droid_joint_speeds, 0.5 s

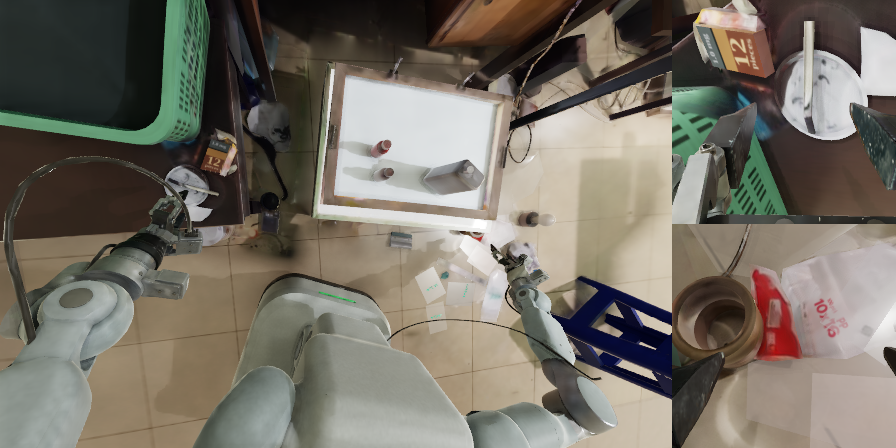R joints -17 18 -69 52 101 -4 -15, 451 -695 156, 57 -9 -82, -17 -99 0, 100. L joints 49 67 33 -133 -22 -11 2, 263 511 511, 50 14 -85, -87 7 -50, 60. Camera 344 249 1089, -3 -17 -99, 32 -94 15

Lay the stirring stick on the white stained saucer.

done
